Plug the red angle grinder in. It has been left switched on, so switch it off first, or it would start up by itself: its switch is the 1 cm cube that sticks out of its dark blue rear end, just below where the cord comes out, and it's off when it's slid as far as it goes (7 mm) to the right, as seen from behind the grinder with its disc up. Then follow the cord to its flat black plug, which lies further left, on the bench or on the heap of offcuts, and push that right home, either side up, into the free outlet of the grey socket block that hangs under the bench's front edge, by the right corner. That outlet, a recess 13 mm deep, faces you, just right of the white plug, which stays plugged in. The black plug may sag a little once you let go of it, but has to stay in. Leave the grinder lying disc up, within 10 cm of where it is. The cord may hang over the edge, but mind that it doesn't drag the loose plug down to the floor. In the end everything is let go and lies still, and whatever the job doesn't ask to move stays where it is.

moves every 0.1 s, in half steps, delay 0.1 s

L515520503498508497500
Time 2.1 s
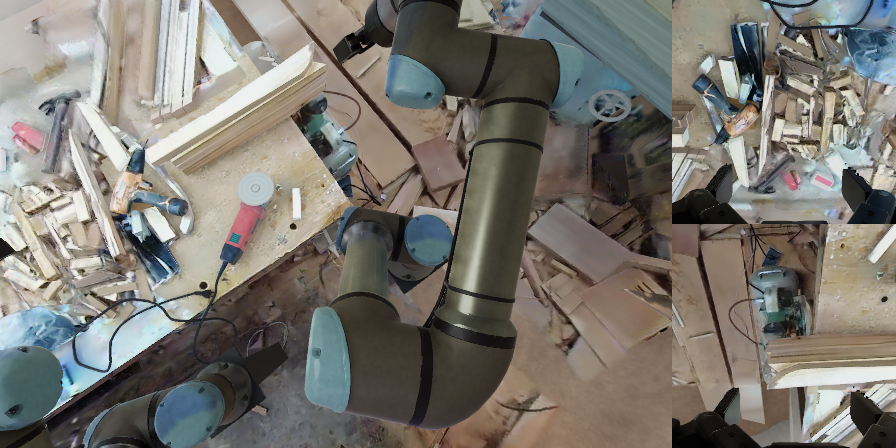C575 R511641378472587539417498444087 L358636271471586542418499443087

L531538507494514492500
L561576513488528484500
L580598518482536481500
L596622522479544476500
L598626522479546476500
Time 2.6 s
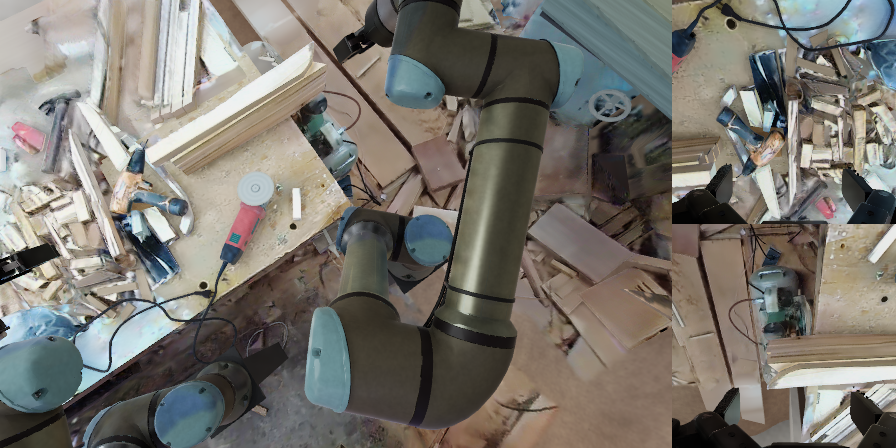C575 R511641378472587539417498444087 L369650273487591538409504459087

L600628521479546476500
L601626522479546476500
L601626522479546476500
L601626522479546476500
L600626521479546476500
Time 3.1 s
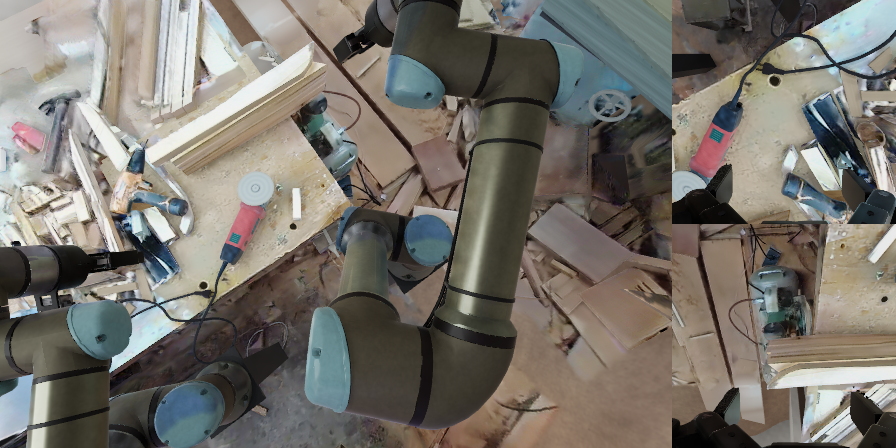C575 R511641378472587539417498444087 L392679278516596522402518492087

L600626521477546474500
L597626520479546473500
L597624520480546475500
L585606517483540478500
L575592515484534482500
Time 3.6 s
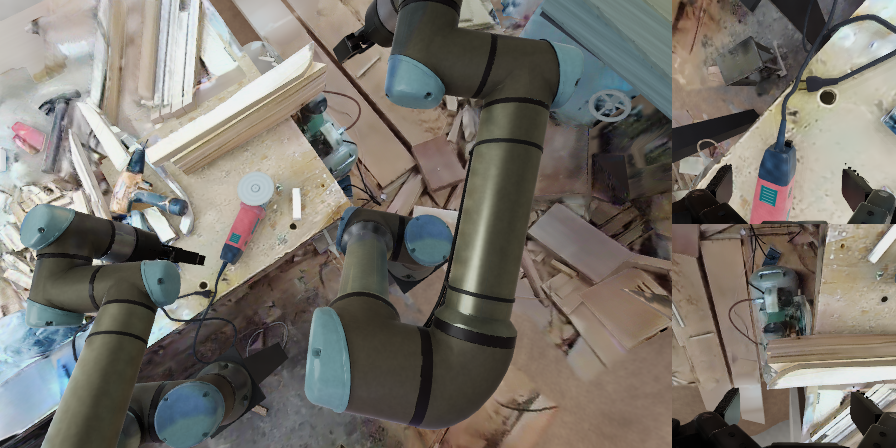C575 R511641378472587539417498444087 L414707283539592496410538522087

L550564509489522489500
L536548507491516492500
L517522502496508495500
L508510501
hold
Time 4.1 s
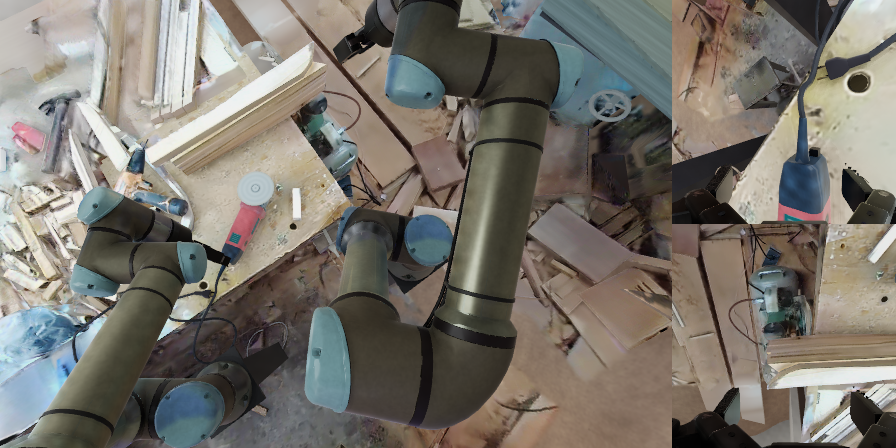C575 R511641378472587539417498444087 L424720285544588482418548532087

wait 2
L506518488
L512536476
L518554468
L521558468
L521552478
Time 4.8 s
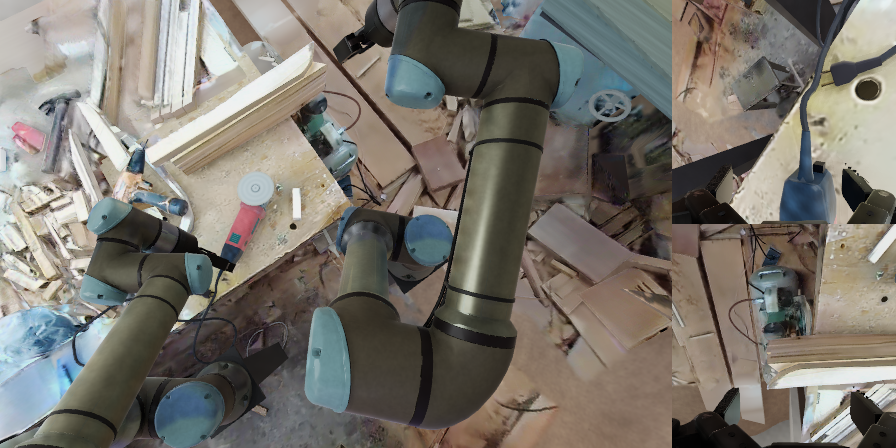C575 R511641378472587539417498444087 L426726281544588483418547532087

L521544488
L521524494
L521514491
L519502492
L519500492
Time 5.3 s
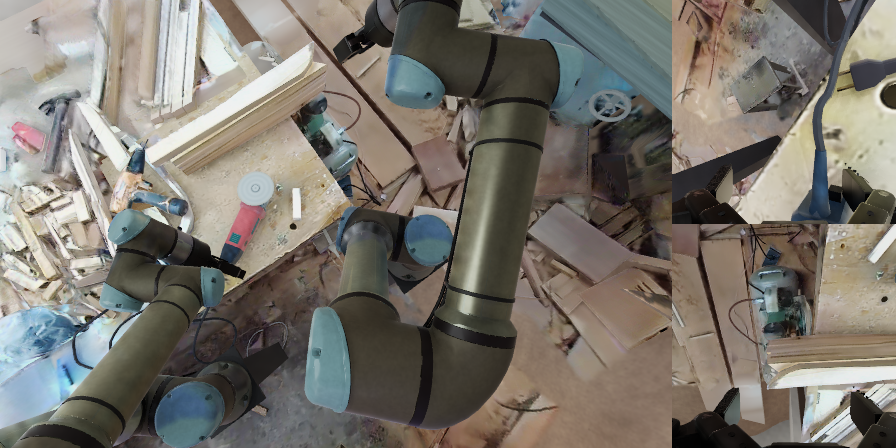C575 R511641378472587539417498444087 L431733278544588483418548532087

L512498496
L506500498
hold
hold
hold
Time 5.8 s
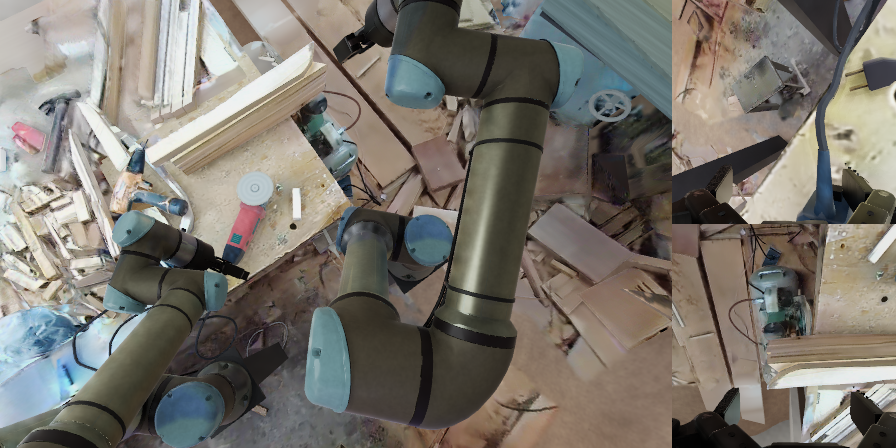C575 R511641378472587539417498444087 L433733277544588483418548532087

hold
L500500500503496500500
L500500500504494499500
L500500500506492498500
L501500502506492498500
L501500502506492498500
L500500500506492498500
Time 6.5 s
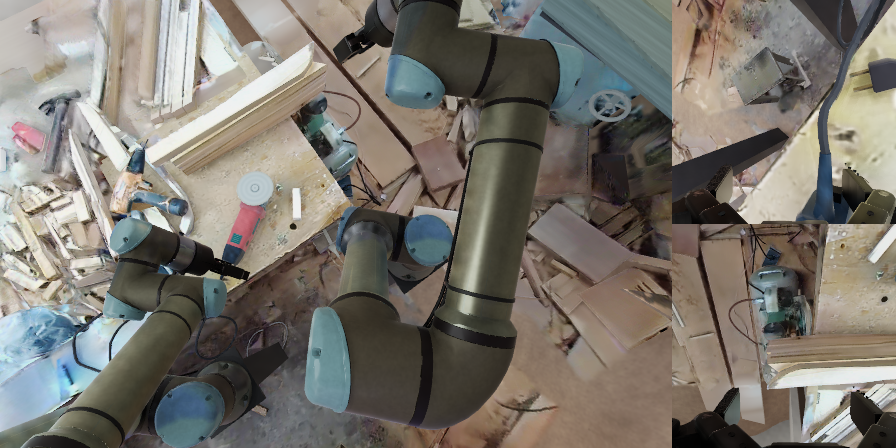C575 R511641378472587539417498444087 L433733278546588488417547530087

L500500500504494499500
L502500499504494499500
L504500499
L506500498
L509500498
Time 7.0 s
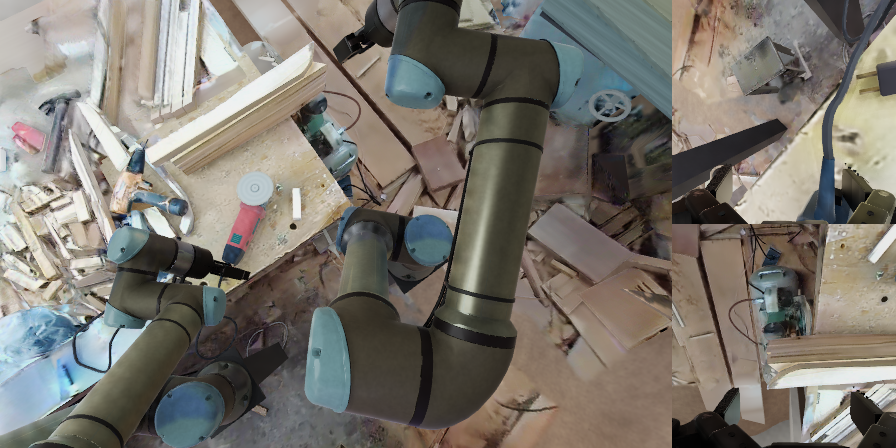C575 R511641378472587539417498444087 L433734277547588493416547528087

L510500497
L509498498
L504498499
hold
hold
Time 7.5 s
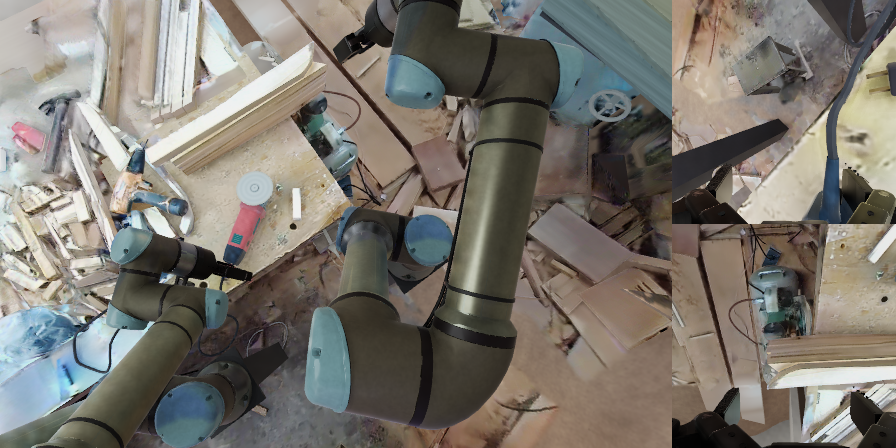C575 R511641378472587539417498444087 L435733277547588493416547528087

hold
L482490504
L463480508500498500500
L450446517497484502500
L450422521494474502500
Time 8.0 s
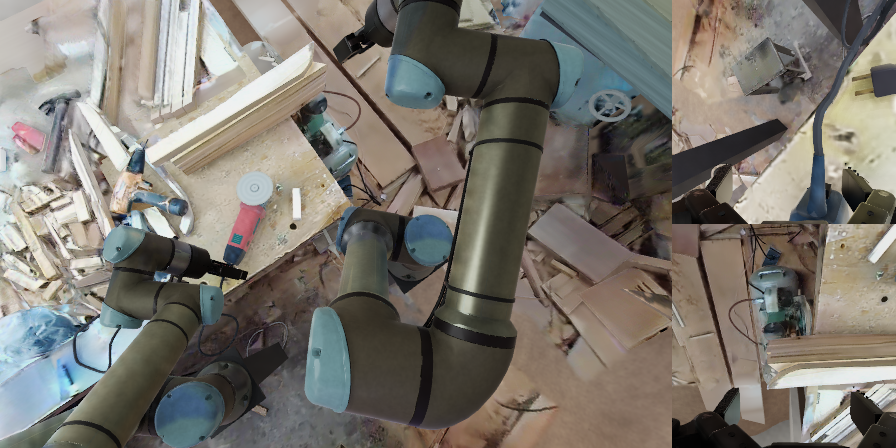C575 R511641378472587539417498444087 L431731278547588493416547526087

L451424513490450510460
L452448497488436517460
L452476477484412528460
L450490468483400534460
L448498462480390536473
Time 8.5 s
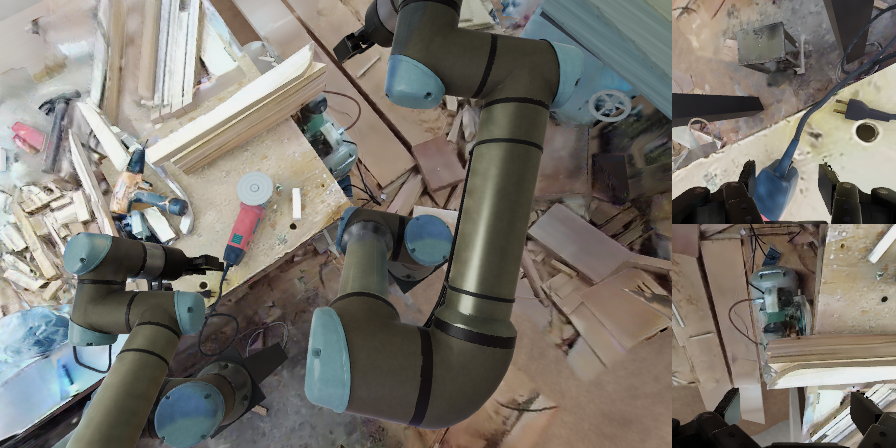C575 R511641378472587539417498444087 L420719277536593505409536479050

L448498462480390536481
L448510459478390530493
L450520458478390527500
L456532463482400516500
L463534468486414511500
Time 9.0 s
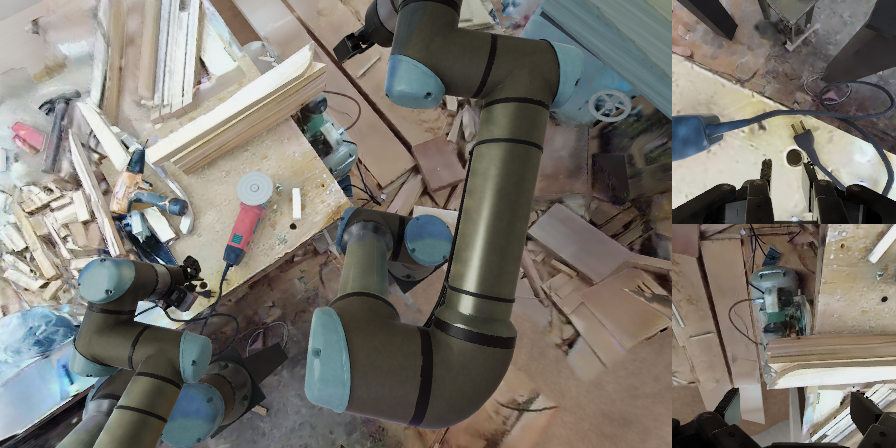C575 R511641378472587539417498444087 L408721269505600506455508411027

L473532478491440505500
L479524483492458503500
L491512492496480501500
L496506495498490501500
hold
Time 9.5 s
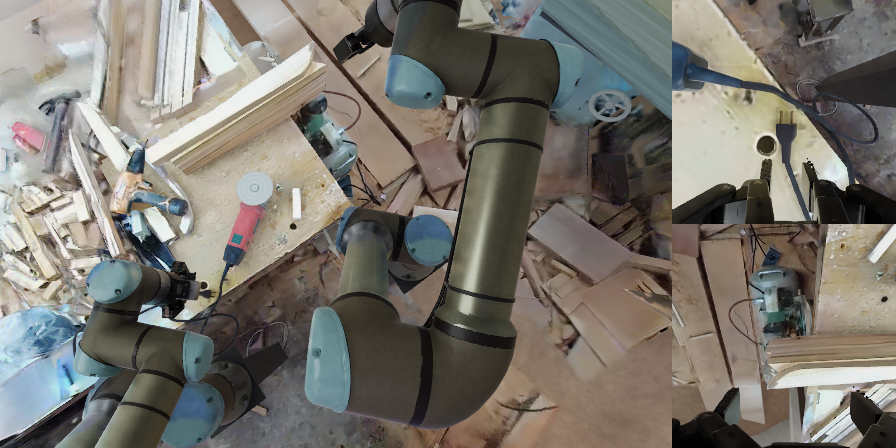C575 R511641378472587539417498444087 L404726264500600500492500400027

hold
hold
hold
L498520501487500500492
L500542503474500503492
L501556504468500502493
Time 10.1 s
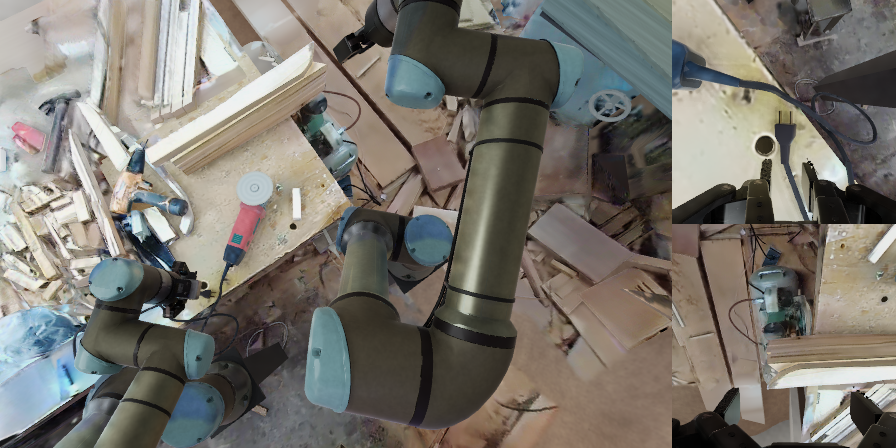C575 R511641378472587539417498444087 L403728264499600496493496400023

L500554503473500501500
L500542500484500500500
L500534497493500501500
L502524496
L499520496
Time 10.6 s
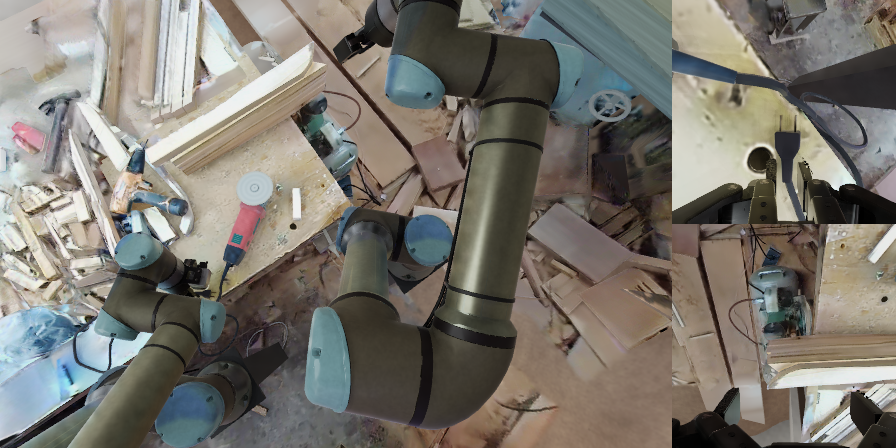C575 R511641378472587539417498444087 L403738264499598481493481402019

L499510498500500500480
L499504498500500500480
L500500500500500500481
L500500500500500500490
L500500500500500500490
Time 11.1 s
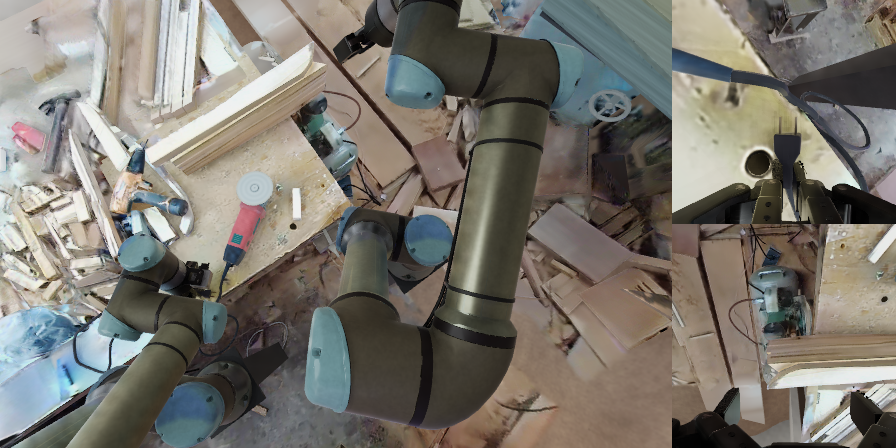C575 R511641378472587539417498444087 L403740264499598481493481402010

L500500500500500500490
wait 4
L497482500
L493464501500498500490
L492444503510488500490
L495436504518480501490
L500436503526474500490
L501440502524474502490
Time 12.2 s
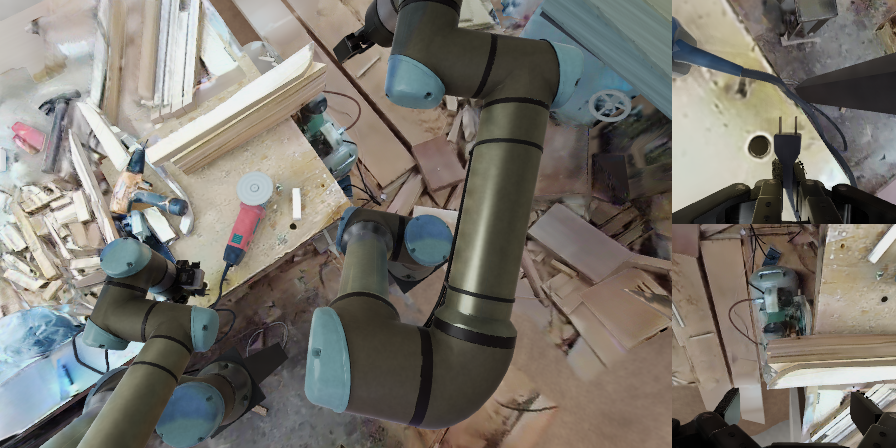C575 R511641378472587539417498444087 L402730264500599488501488401010

L503456500518478501490
L503468500514484502490
L500486500507492499490
L500494500
hold
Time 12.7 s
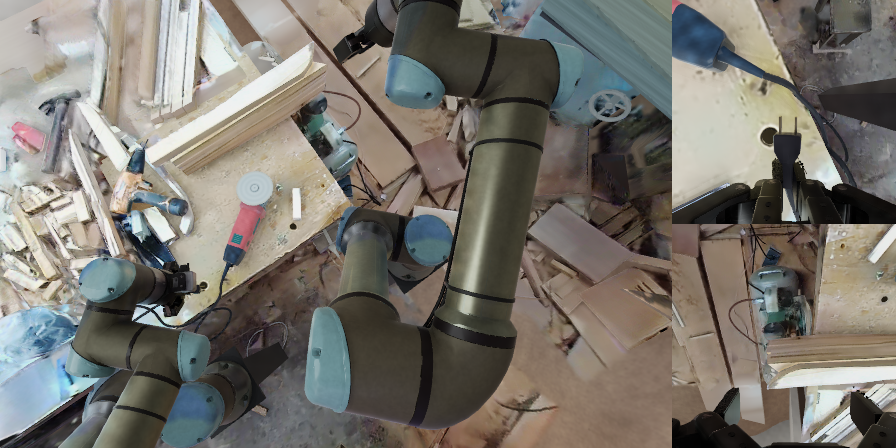C575 R511641378472587539417498444087 L403722265500600500514500401010

hold
hold
hold
R515500506500504500500 L519498498500486500490
R528500513500510500500 L538496493498470501490
R565500525500520500500 L573490489500442503490
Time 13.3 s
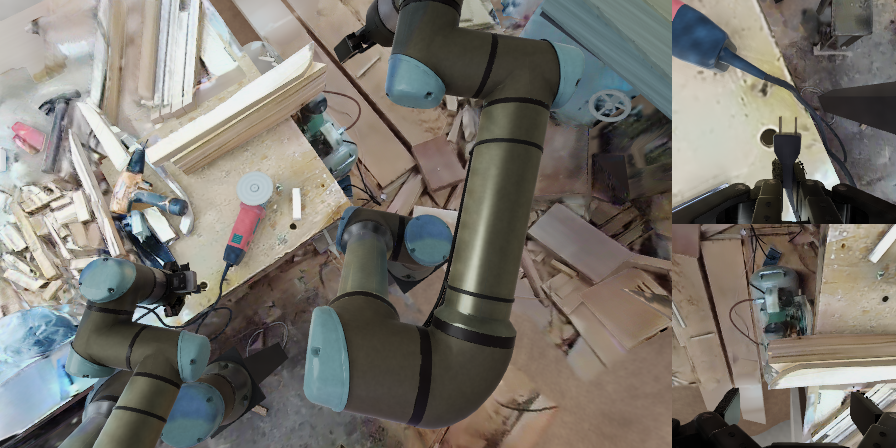C575 R512641379472587540416498445087 L405722264500600500519500402010

R590500534500530500500 L592488484500426503490
R639500538500542500500 L610490488500412503490
R665500539500550500500 L612494491498410501490
R688500526500556500500 L614504500498408501490
R685500513500556500500 L616508506500406500490
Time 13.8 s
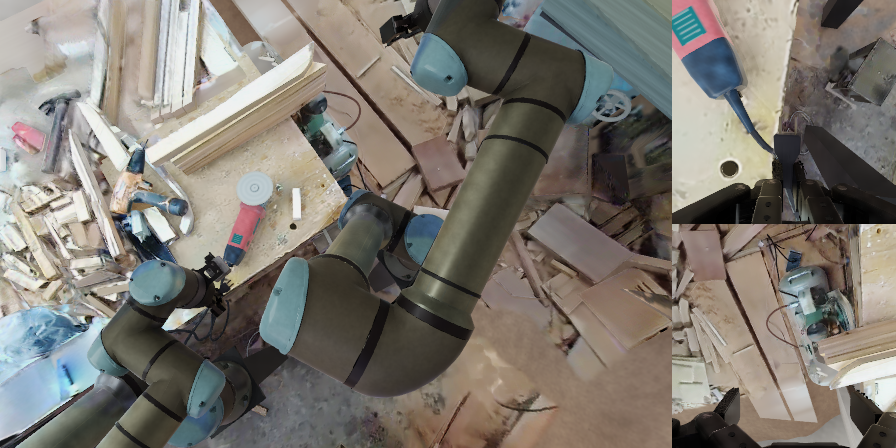C575 R539641387485587546404498472087 L426720262499600499572500431010

R687500493500556500500 L615520517498408501490
R686502479500556500500 L615526524498408501490
R684502460500556500500 L614538535498408501490
R679500446500556500500 L615544540500406500490
R674500427500556500500 L617552548498410501490
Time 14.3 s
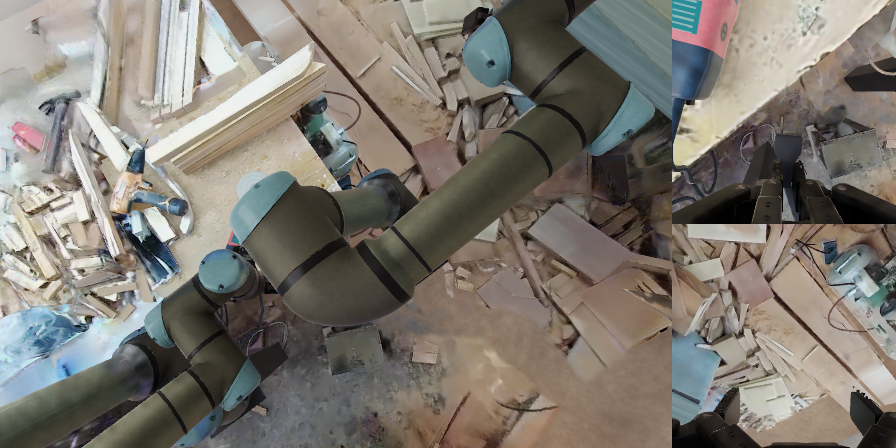C575 R582641383507587548401498516087 L452726267499600497600501498010

R667500415500556500500 L619554549497416500490
R658500397500556500500 L622558555497432500490
R649500389500554500500 L622560555500448500490
R638502372500554500500 L621562558500470500490
R626500363500554500500 L620562559500484500490
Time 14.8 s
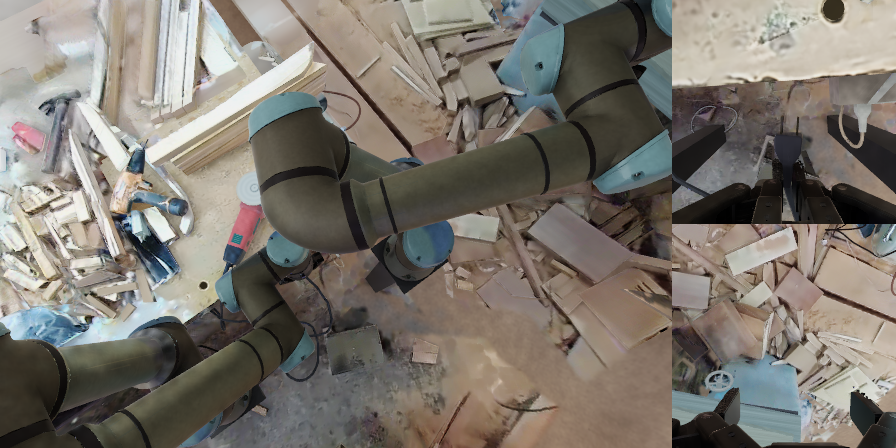C575 R619641361527587541418499557087 L480739279501600496586501552010

R600500371500548500500 L611566558
R576500390500540500500 L606568554
R548500425500528500500 L586572542
R531500445500520500500 L573572535
R513502475500508500500 L544560521
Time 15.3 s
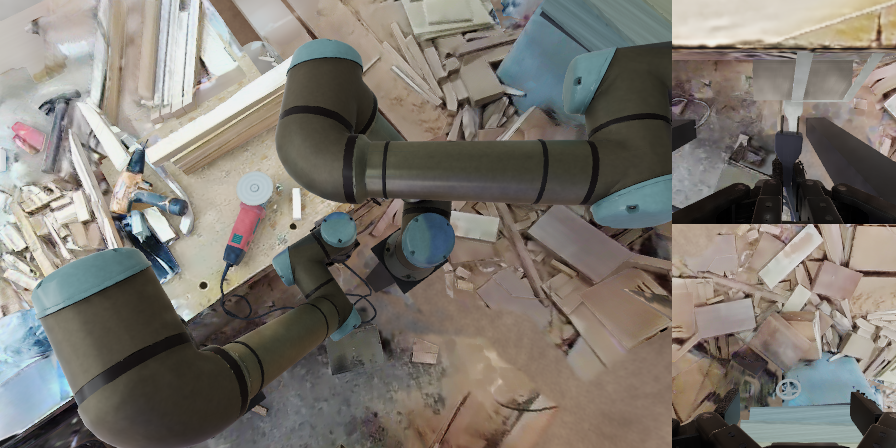C575 R638641336538587530441499580087 L503754291501600496583501555010

R506502488 L532544515
L513522507
L508510504
hold
hold
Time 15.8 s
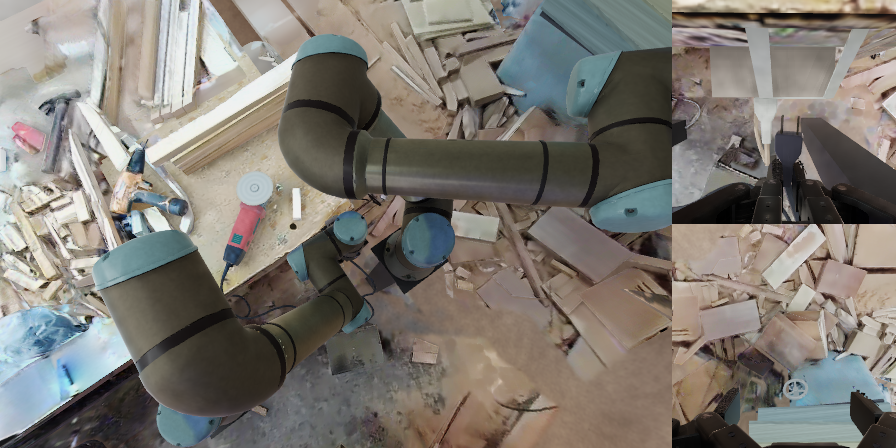C575 R639641334539587529442499582087 L508761293501600496583501555010

hold
L504508505491496505490
L509518508483492511490
L507532512480490510490
L501540512485492510490
L493534513492496503490
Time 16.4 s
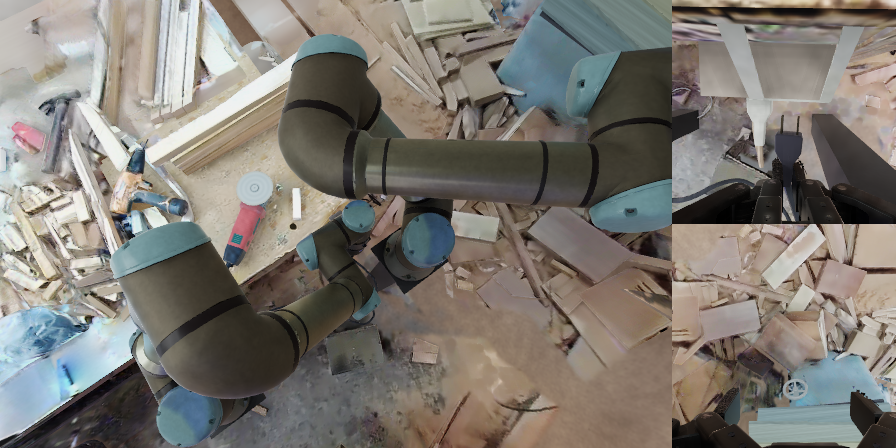C575 R639641334539587529442499582087 L510765295496599487581510558010

L491522515
L493508511
L495504504
hold
hold
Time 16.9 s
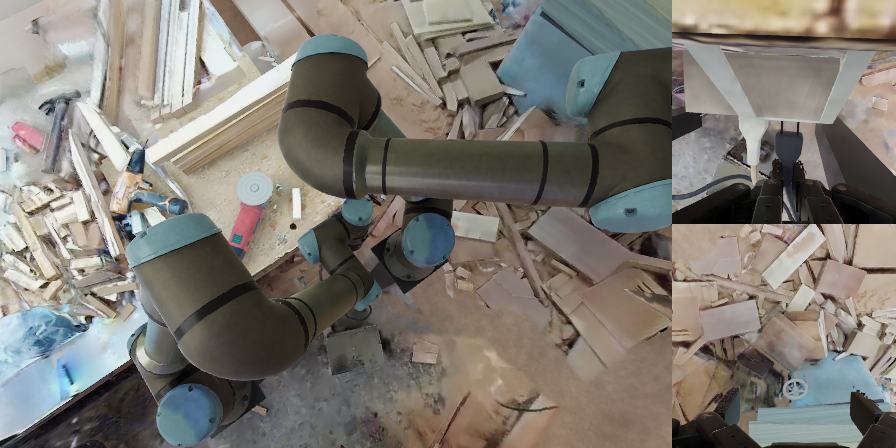C575 R639641334539587529442499582087 L509769297496599485580512559010

hold
L494500505499500498490
L490500510496500495490
L490500513497498492490
L493500513498498494490
L493500511
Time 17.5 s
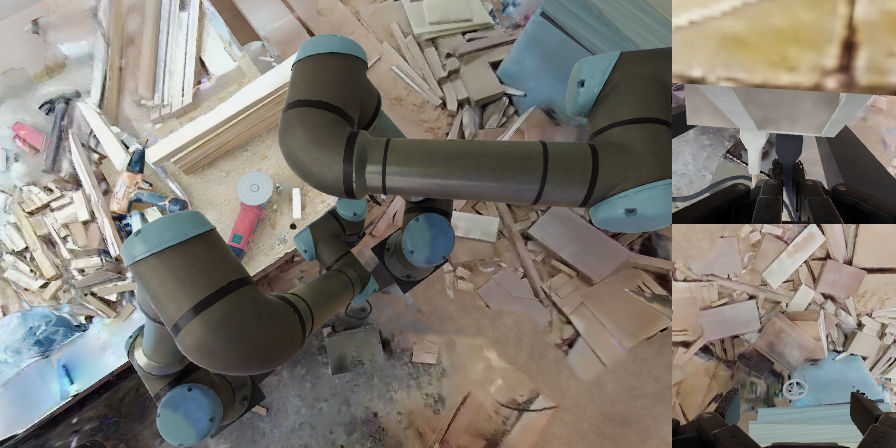C575 R639641334539587529442499582087 L507768299499599483580511559010

L492502509
L495500509
L495500509
L495500509
L492500509
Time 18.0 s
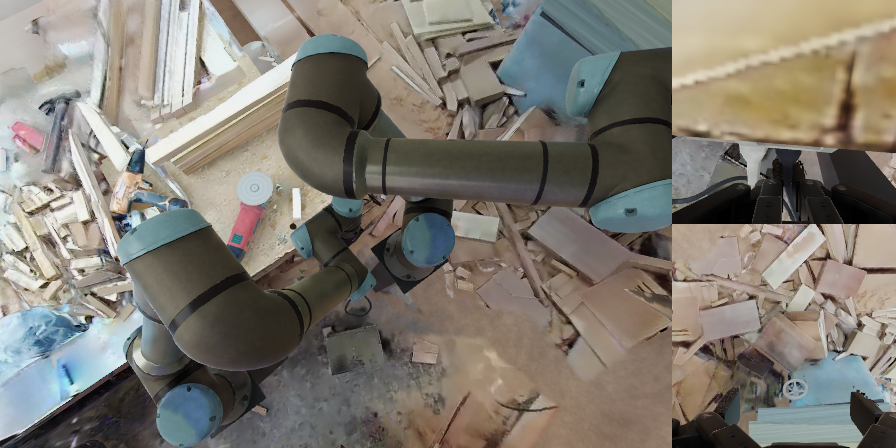C575 R639641334539587529442499582087 L506769301499599483580511560010

L496500508
L497500505
L498500504
L500498503
L500498503
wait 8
L496498508
L494498512
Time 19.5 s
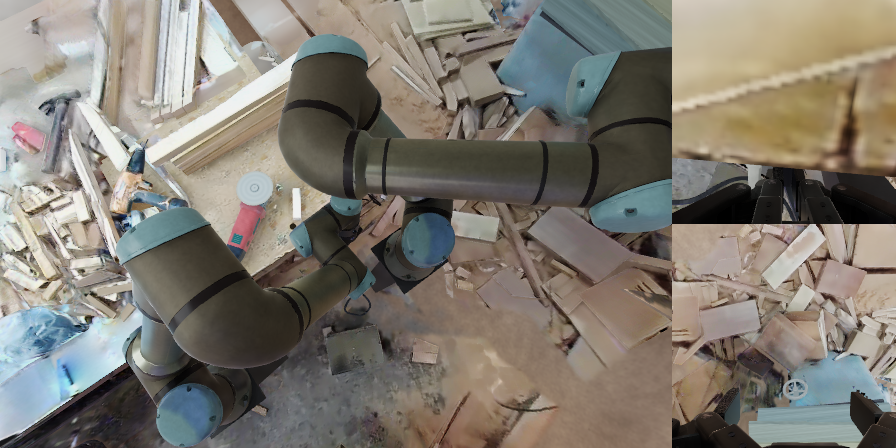C575 R639641334539587529442499582087 L505769302499599483580511559010

L490498516
L490500516
L493500511
L496500508
L496500508
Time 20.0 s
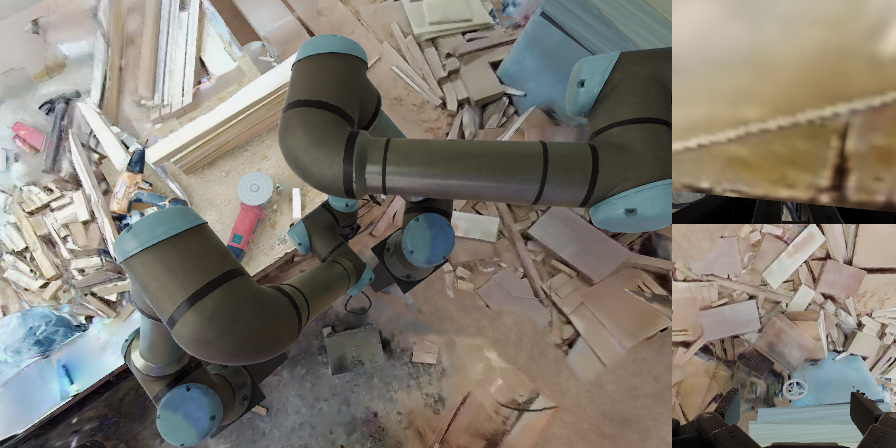C575 R639641334539587529442499582087 L504768303500598482580511559010

L496500508
L496500508
L496500508
L496500508
L496500508
L495500507
L496500508
L496500508
L496500508
L495500507
L497500505501500502514
L498500504501500502508
L497500502501500502508
L495502497
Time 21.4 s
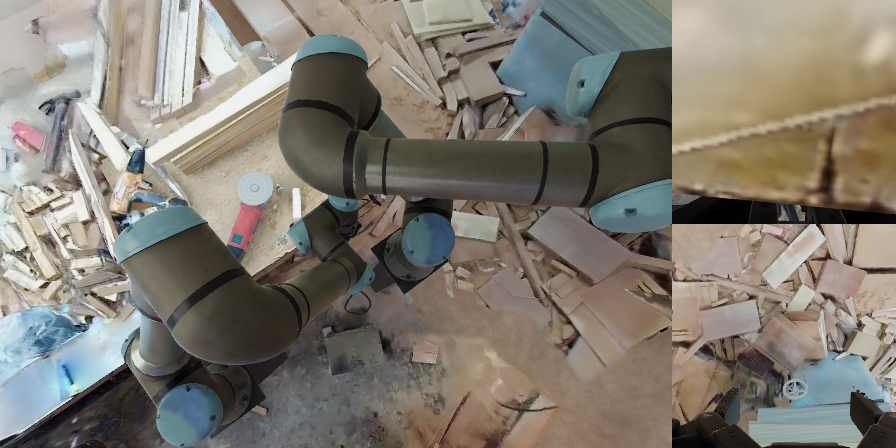C575 R639641334539587529442499582087 L504768304500599483580511559018

L495486497
L492468496
L492448493
L497440492
L503416488507502499540
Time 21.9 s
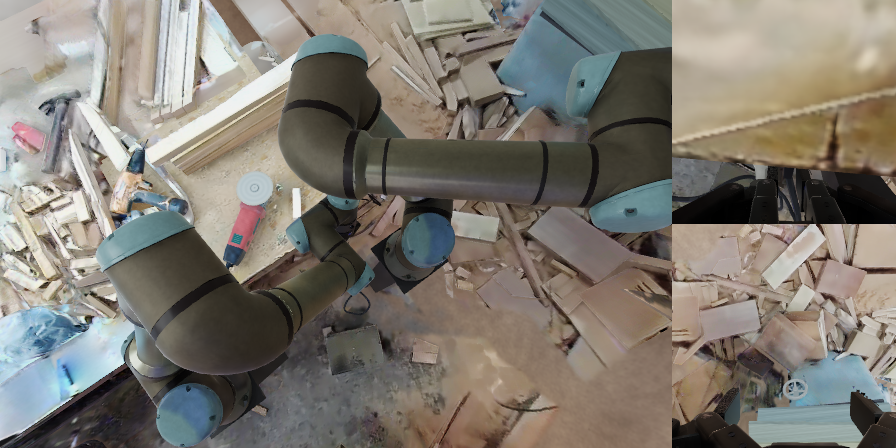C575 R639641334539587529442499582087 L503762303499599483580511559017

L508398484516504500540
L509396483523506500540
L507408487523504500540
L504434489516504500540
L504452492511502501530
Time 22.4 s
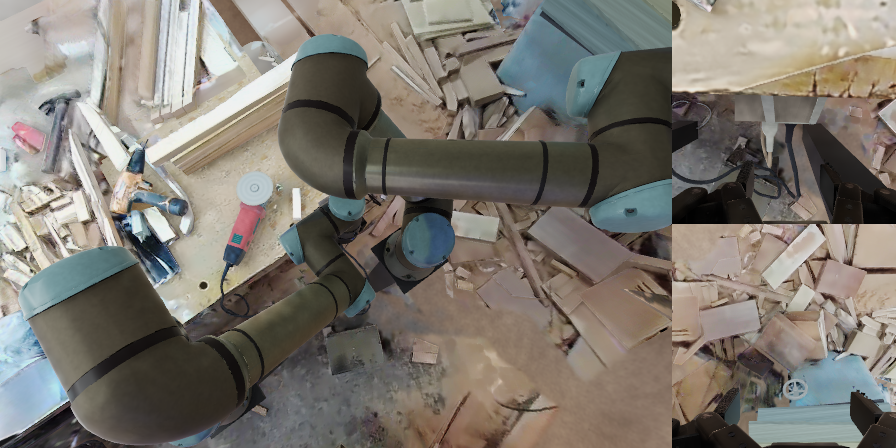C575 R639641334539587529442499582087 L505742301499600496581503558063

L501478494506502501518
L500490497503500500505
hold
hold
hold
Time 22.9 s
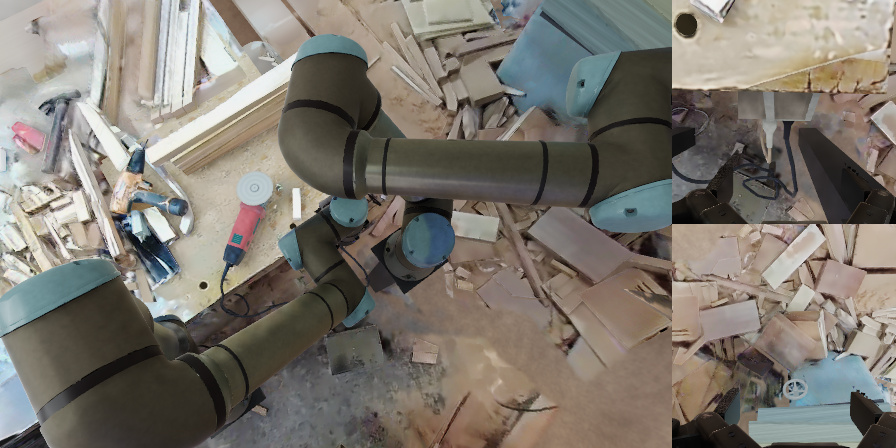C575 R639641334539587529442499582087 L505737300498600500582502557087

hold
hold
hold
hold
hold
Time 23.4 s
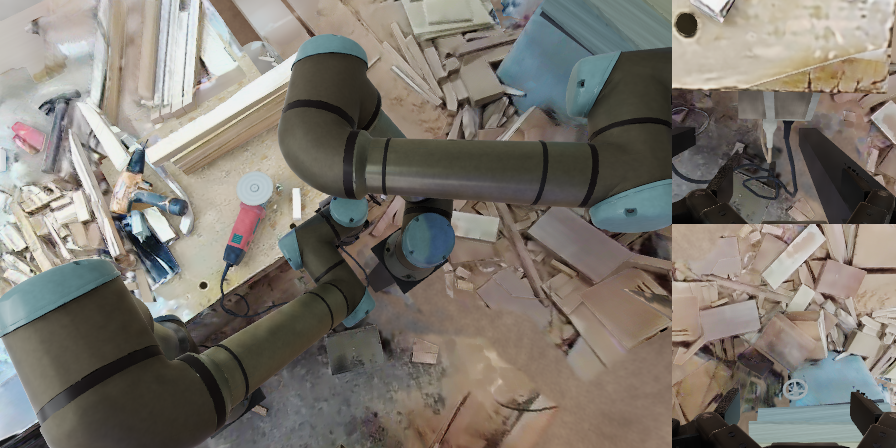C575 R639641334539587529442499582087 L505737300498600500582502557087

hold
hold
hold
hold
hold
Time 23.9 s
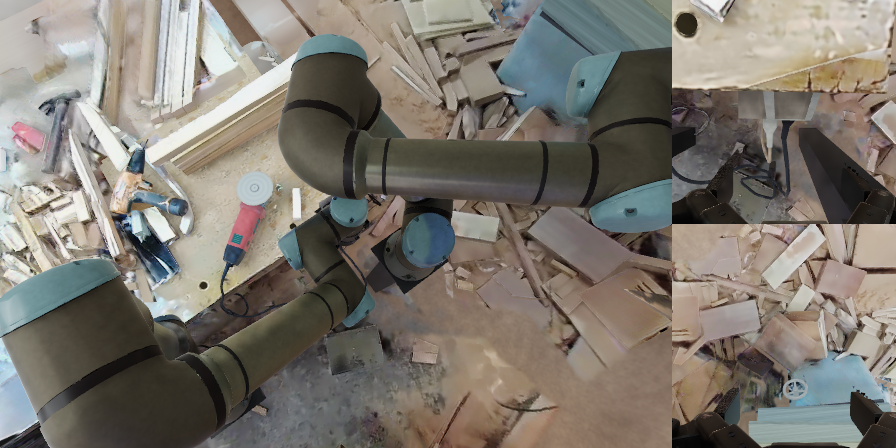C575 R639641334539587529442499582087 L505737300498600500582502557087

hold
hold
hold
hold
hold
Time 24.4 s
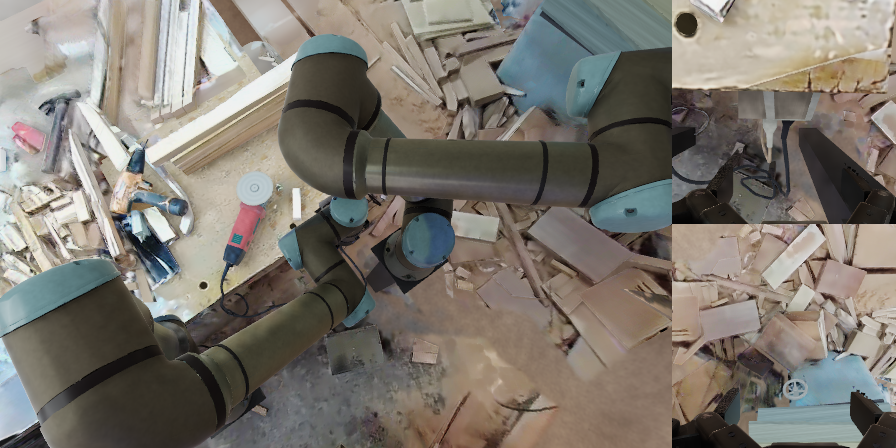C575 R639641334539587529442499582087 L505737300498600500582502557087

done
